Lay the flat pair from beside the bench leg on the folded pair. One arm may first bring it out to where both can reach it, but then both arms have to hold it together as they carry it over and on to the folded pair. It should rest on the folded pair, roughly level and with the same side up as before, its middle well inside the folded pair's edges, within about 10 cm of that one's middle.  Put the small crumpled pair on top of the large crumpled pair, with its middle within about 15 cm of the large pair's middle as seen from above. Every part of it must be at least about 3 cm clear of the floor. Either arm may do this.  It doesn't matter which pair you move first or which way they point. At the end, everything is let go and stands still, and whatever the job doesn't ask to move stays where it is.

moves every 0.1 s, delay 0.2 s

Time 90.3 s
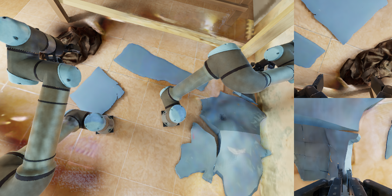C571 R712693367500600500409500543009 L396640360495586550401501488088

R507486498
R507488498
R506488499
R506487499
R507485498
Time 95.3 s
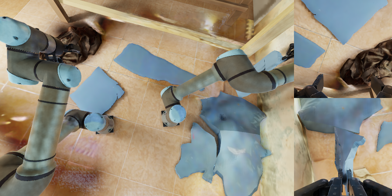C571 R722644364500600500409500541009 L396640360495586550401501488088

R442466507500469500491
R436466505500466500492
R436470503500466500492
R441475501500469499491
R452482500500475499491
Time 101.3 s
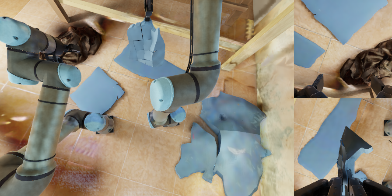C571 R502607385500600500510500401009 L396640360495586550401501488088

L510502505500505498500
L521505511499510496500
L533507517499516494500
L543508520499521493500
L551507523501525492500
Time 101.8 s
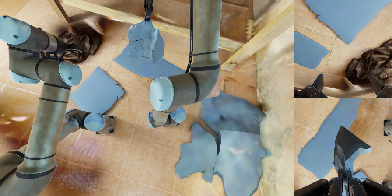C571 R502607385500600500510500401009 L401641362502587550400504496088

L557507524502528491500
L561504524504531489500
L564502523506533488500
L564498521509534486500
L563494518511534486500
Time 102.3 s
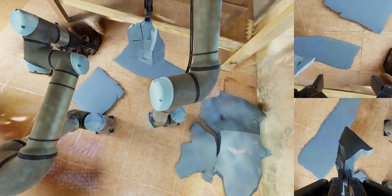C571 R502607385500600500510500401009 L426644372535582544409518538088

L558491514513534485500
L553488511515532485500
L547485508517530484500
L540484505518527484500
L533485502518524484500
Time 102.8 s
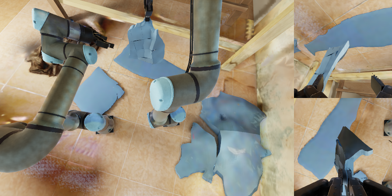C571 R502607385500600500510500401009 L453640379573562530448522582088

L526486500517521485500
L520487498515518487500
L513489498512514489500
L509491498509509491500
L505494499506505494500
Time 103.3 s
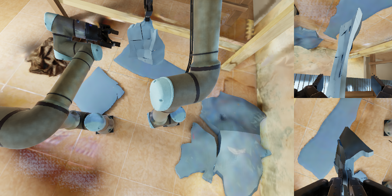C571 R502607385500600500510500401009 L466634379591538515481507598088

L502498499503502498500
hold
hold
hold
hold
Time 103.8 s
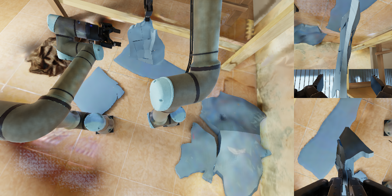C571 R502607385500600500510500401009 L468631379595530509490500600088

hold
hold
hold
hold
hold
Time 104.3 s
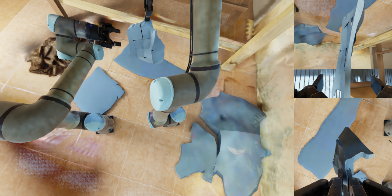C571 R502607385500600500510500401009 L468631379595530509490500600088

hold
hold
hold
hold
hold
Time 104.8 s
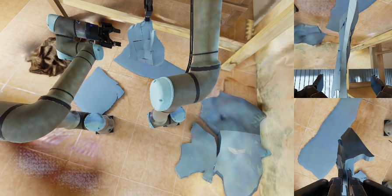C571 R502607385500600500510500401009 L468631379595530509490500600088

hold
hold
hold
hold
hold
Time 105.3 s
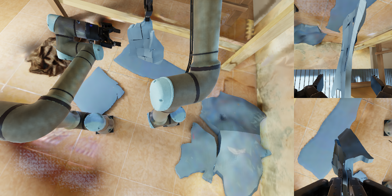C571 R502607385500600500510500401009 L468631379595530509490500600088

hold
hold
hold
hold
hold
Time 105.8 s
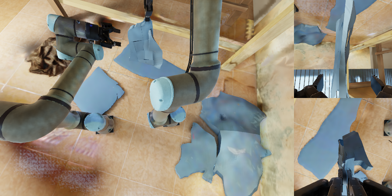C571 R502607385500600500510500401009 L468631379595530509490500600088

hold
hold
hold
hold
hold
